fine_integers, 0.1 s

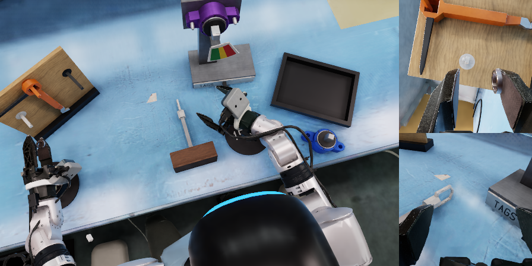R 343 -48 59, 71 65 -28, 68 -73 3, 82. L 317 366 110, 100 4 8, 8 -16 -98, 34. Camera 80 40 720, 27 -6 -96, -23 -97 0
34265,-4821,5937,-20637,-8368,-15712,8180,31677,36619,11010,-12770,10478,-13373,3417

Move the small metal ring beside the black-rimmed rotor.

34263,-4820,5938,-20636,-8366,-15709,8180,29531,36033,11548,-14225,9912,-13077,2190
